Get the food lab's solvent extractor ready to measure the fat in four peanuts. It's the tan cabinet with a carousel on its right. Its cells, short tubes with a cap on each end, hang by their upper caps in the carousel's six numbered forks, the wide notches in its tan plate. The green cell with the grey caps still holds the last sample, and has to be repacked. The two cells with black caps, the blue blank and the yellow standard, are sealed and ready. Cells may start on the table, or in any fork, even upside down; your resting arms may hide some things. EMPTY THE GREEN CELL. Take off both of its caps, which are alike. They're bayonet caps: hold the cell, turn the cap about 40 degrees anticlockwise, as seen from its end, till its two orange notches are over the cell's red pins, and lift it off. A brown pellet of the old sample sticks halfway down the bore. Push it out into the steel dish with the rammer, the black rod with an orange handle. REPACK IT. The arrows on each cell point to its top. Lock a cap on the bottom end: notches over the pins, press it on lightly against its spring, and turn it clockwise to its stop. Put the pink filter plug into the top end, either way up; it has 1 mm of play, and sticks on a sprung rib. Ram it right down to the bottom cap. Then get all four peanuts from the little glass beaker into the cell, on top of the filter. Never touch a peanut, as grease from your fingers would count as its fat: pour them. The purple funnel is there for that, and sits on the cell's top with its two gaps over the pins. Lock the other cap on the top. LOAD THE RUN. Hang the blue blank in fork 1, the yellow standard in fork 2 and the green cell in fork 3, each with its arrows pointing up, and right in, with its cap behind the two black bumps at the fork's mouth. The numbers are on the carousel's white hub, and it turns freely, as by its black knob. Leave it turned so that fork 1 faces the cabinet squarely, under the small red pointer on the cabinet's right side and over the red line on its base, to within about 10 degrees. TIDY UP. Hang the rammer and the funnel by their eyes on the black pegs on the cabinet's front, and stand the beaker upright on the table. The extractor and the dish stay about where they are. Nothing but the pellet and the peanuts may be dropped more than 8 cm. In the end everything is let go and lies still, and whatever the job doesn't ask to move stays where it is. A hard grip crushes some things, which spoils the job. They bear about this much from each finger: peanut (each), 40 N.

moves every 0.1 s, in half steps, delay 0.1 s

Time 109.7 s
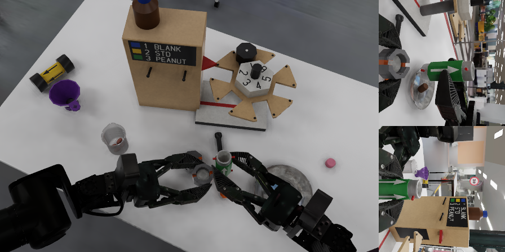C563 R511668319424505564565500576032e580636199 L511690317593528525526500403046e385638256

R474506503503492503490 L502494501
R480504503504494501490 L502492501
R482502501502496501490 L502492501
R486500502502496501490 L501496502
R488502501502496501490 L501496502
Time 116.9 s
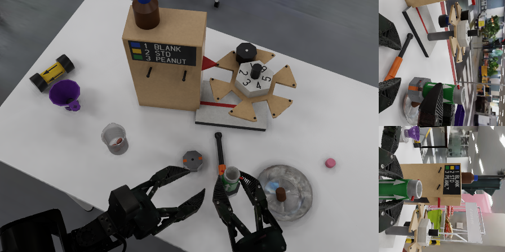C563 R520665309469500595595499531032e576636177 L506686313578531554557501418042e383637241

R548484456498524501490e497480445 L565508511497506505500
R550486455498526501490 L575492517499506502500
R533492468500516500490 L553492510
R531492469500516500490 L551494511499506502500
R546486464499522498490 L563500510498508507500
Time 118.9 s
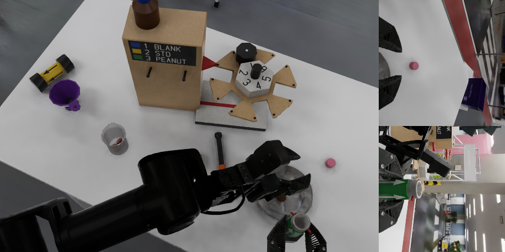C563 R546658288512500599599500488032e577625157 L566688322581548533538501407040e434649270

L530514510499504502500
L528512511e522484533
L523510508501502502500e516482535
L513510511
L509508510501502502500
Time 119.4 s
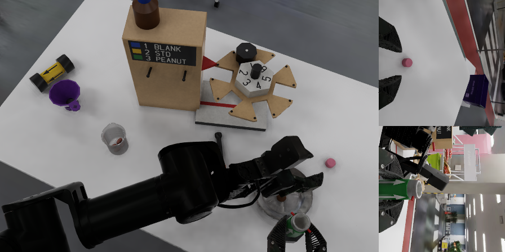C563 R546658288512500599599500488032e577625157 L572691324581549531535501406040e440647275

L512506505
L512504507499502502500
L512506505e509484526
L512502507e506484529
L502506508
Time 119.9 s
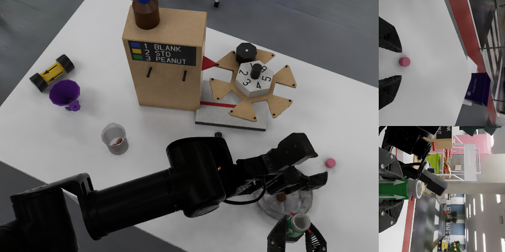C563 R546658288512500599599500488032e577625157 L576693325581550529534500406040e443645279

L499504504
L497502505
L497500505
L497498505
L497498505
hold
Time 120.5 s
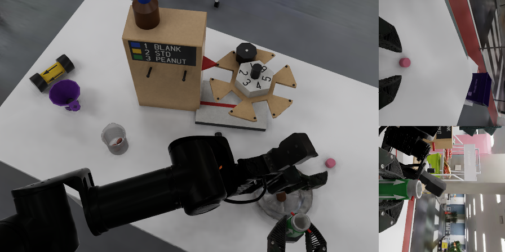C563 R546658288512500599599500488032e577625157 L576693325581550529534500406040e445643280

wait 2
L517516508
L530530512
L533532507
L524524506
L520518505e525482516
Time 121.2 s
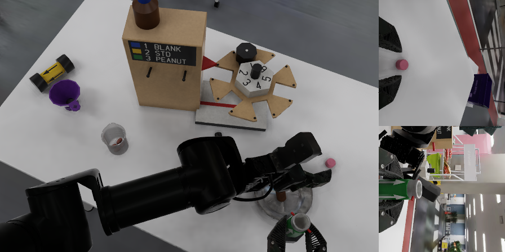C563 R546658288512500599599500488032e577625157 L581699328581550530534500406040e451642281

L519514503e522480519
L516512506
L515510502
L514506498
L513506501
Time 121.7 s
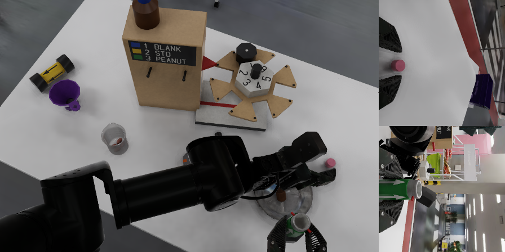C563 R546658288512500599599500488032e577625157 L585701330581551530534500406040e456638283

L513506501e516484512
L515506500e516484514
L507506502
L503504497500502500470
L503500495500502500470
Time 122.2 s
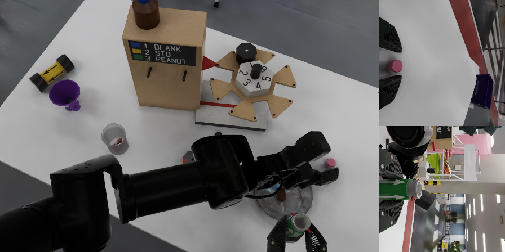C563 R546658288512500599599500488032e577625157 L586703330581550529534500406033e459636284

L503500497500502500477
L503500497500500500489
L503500495500500500489
L501500496500500500489
hold
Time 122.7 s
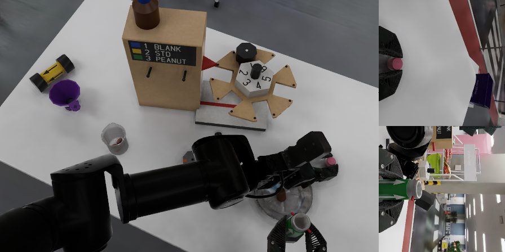C563 R546658288512500599599500488032e577625157 L587702330581550529534501406021e458636284

hold
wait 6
R485510514500492500490 L496470499500502500490
R471522529499484498490 L494440500
R471524531500484500490 L497428503501504498490
R470524533498482501490 L482430497501512498490
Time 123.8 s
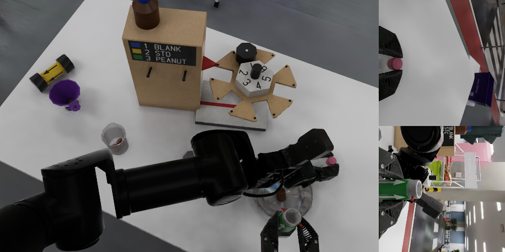C563 R541661292503500600600499497032e577627160 L586695329581551528532501405021e453636288

R466526534498480501490 L462438492500518500490
R467528538500480500490 L455438494500520500490
R480518524500488500490 L477456498500512500490e464478535
R480516524501488502490 L474460497502514499490e464476535
R467524530501482502490e482526524 L461454486500522500490
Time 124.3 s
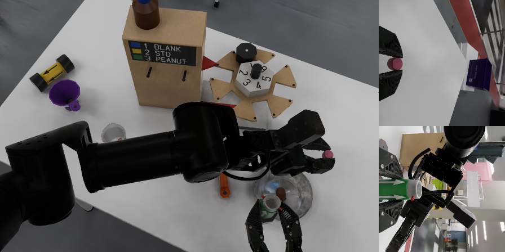C563 R534667299487501599599499513032e575632165 L577683326584552515517500401021e441632296

R464528537500482500490 L450446491501522502490
R482514526500490500490 L472462495502514501490
R480516526500488500490 L474460495502514499490
R467524532500482500490 L461454486498520501490
R464526537501480502490 L450444493501522502490
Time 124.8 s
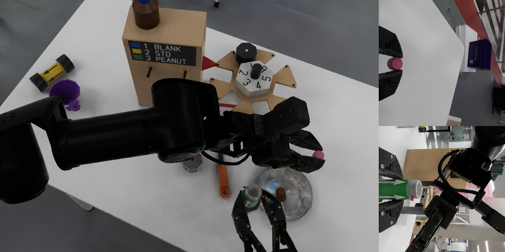C563 R526673306473501596596499527032e572637172 L567673322585553500500500400021e431626303

R480514524501488502490 L470460498502514499490
R482514524500490500490 L467468494502514499490
R470518527500484500490 L452466482500522500490
R468520534500482500490 L441460489500524500490e451476509
R483510521501490502490 L438472486500524500490e449484502
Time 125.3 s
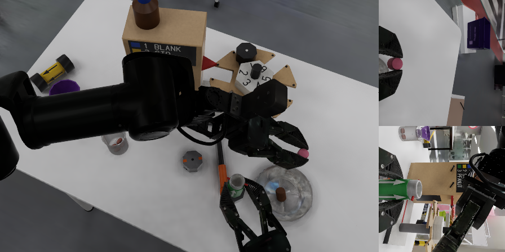C563 R519679313459502591591499541032e570641180 L555664319583554484481500402021e420619307

R494500510 L436482485499522498490
L431490484499522498490
R496498501 L431500482499522498490
L433508481499522498490
L439512482499520498490
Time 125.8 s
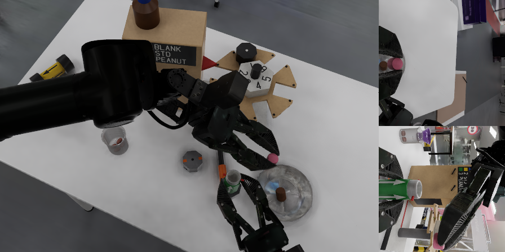C563 R519679314458501591591499542032e569643182 L538662314579552467461500408021e408615306

L456508489499514498490
L464508491499510498490
L469506492500510500490
L469508494498508501490
L476504496499508498490
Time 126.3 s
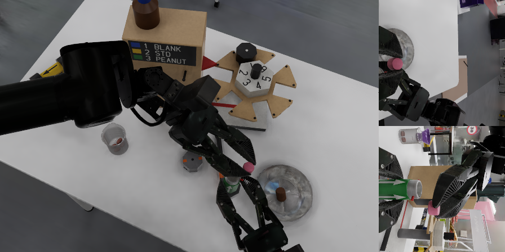C563 R519679314458501591591499542032e569643182 L529663311575551458451500413021e402614304

L481504497
L484502496500504500490
L486502495500506500490
L488502495
L487502497500504500490
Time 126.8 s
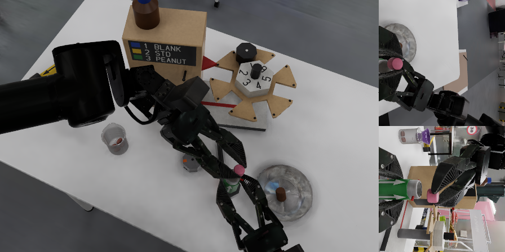C563 R519679314458501591591499542032e569643182 L525664310574551455448501415021e400613304

L486500495
L494502500
Le501508496
hold
L502496499
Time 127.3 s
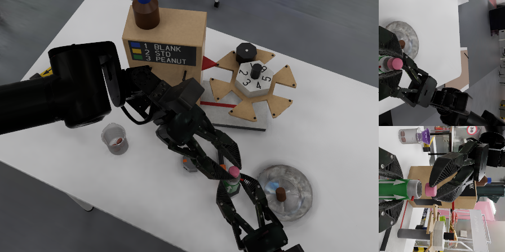C563 R518679314458501591591499542032e569643182 L523665309573551454447500415021e399614303

L502494499
L502496499
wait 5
L499504498
L501508498501500504490
L501514498
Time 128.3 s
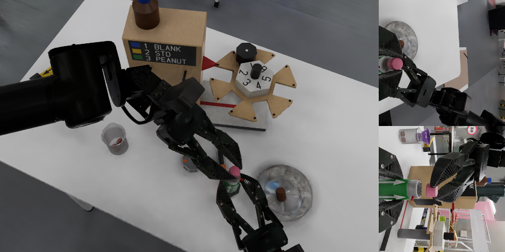C563 R518679314458501591591500542032e569643182 L523665309572552454446500416021e399614303

L501514498
L499516498
L499514498
L499510498
L498506499
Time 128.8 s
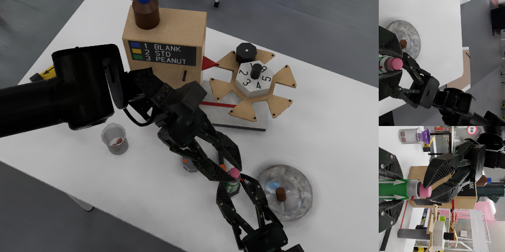C563 R518679314458501591591500542032e569643182 L523667309572552454446500416021e400615303

L497508497
L499510498
L499512498
L499510498
L499508498
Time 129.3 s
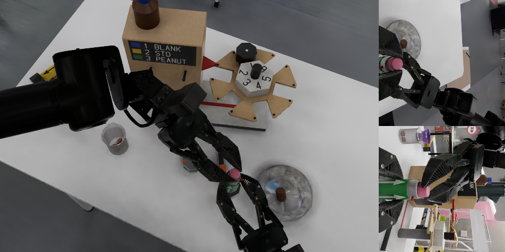C563 R519679314458501591591500542032e569643182 L523668309572552454446500416021e400615303

L499508498
L498506499
L498506501
L498506501
L498506501
L500504500
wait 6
L500502500500500500519
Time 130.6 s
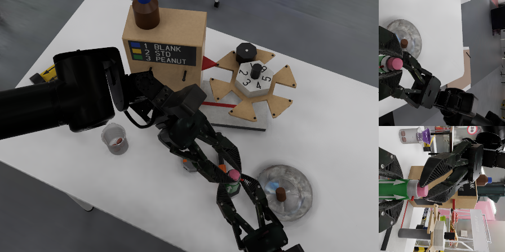C563 R519679314458501591591500542032e569643182 L523668309572552454446500416021e400615303

L500502500500500500519
L498502501500500500516
R505500503 L497500497500500500507
R505502503
R504506501 L500494500
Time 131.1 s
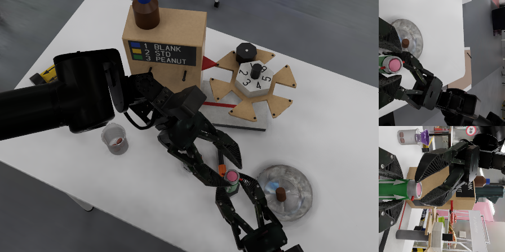C563 R518678314458500591591499542032e569643182 L523669309572552454447500415039e400616302

R504506499 L502494501
R502506499 L502496501
R502506499 L502496501
R502504499
hold
hold
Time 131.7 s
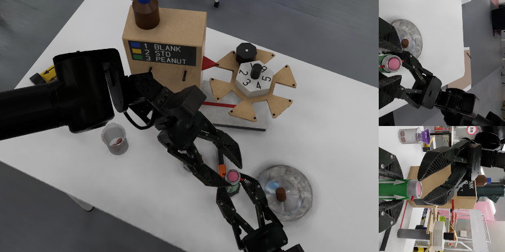C563 R518679314458501591591500542032e569643182 L523669309572552455447500415039e399614302

hold
L484478511
L467456522
L459446530
L460448528
R525490487499508498490 L476470517
R551482475499516498490 L491492507
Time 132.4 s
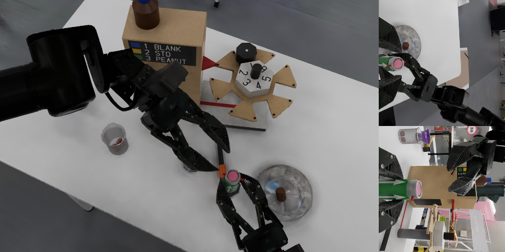C563 R521678313461501592592499539032e570642181 L515658315573552455447501415039e395610303

R546482477500512500490 L497502497
R543480476501512502490 L497512505507504504500
R555474472501516502490 L497520513517508508500
R558476469500516500490 L500520515519510509500
R556476470502516499490e509476458 L498520515519510509500
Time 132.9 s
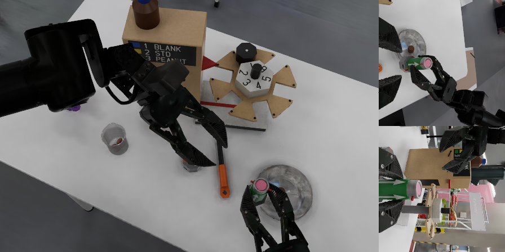C563 R535673307474502596597499526032e575636172 L515660317568559457443507418039e396608304

R558474469502518499490e505476459 L498524517522510511500
R558476469500518500490 L498524515522510511500
R557474472500516500490 L498524515524510510500
R559474471501516502490 L498526517526512512500
R546480477501512502490 L499520513519510509500
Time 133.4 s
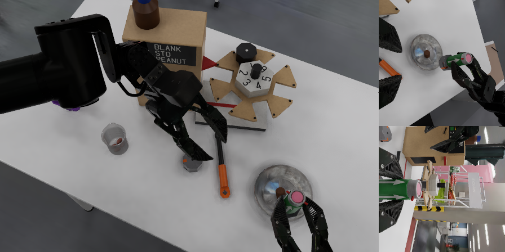C563 R551667300490502599599499510032e578629164 L514666322559574467435519426039e399607306

R520490488 L500522515524512510500e518506505
R501496496e494502493 L498532521531514514500e521506507
R498496499e492504494 L503532518531514514500
L500532516531516516500
L502532508530518519500
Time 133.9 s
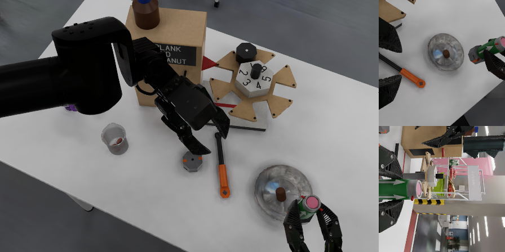C563 R554666298492502600600500508032e579627162 L514673328547587482425528441039e405607309

L504532501528518519500
L507534488527520522500
L509534481525522524500
L513532472523522525500
L511532472523522525500
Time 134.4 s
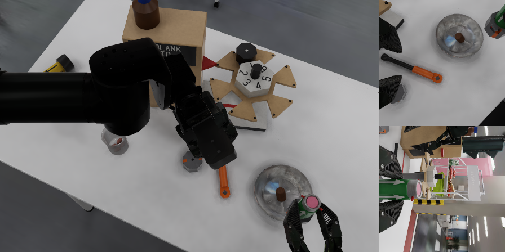C563 R553666298492502600600500508032e579627162 L516681327527596499411524462039e415607312

L512532470523522525500
L511532472523520525500
L507522479512514515500e537512498
L506520484510512514500e532512497
L503520489512510515500
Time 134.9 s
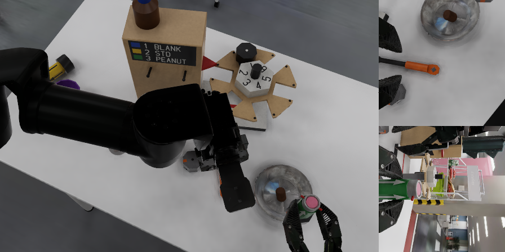C563 R553666298492502600600500508032e579627162 L518686322510599513403513479039e427608313

L507520481512512513500
L502514491509508510500
L502512493507506509500
L502512493508506508500
L502512491509506510500
